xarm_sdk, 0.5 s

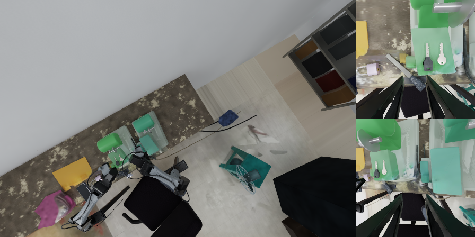R 248 -237 209, 35 25 -90, 0 -96 -27, 46. L 272 6 164, 41 -1 -91, -3 -100 0, 45. Camera 209 -545 1419, 12 -7 -99, -51 -86 0
right.set_servo_cartesian([248.5, -236.9, 208.5, -163.2, -19.6, -5.8])
right.set_gripper_position(396)
left.set_servo_cartesian([272.4, 6.0, 164.1, -179.8, -24.2, -1.6])
left.set_gripper_position(393)

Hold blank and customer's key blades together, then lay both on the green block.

right.set_servo_cartesian([248.5, -236.9, 208.5, -163.3, -19.7, -5.9])
right.set_gripper_position(400)
left.set_servo_cartesian([263.6, 68.6, 203.0, -186.8, -26.5, 2.3])
left.set_gripper_position(401)
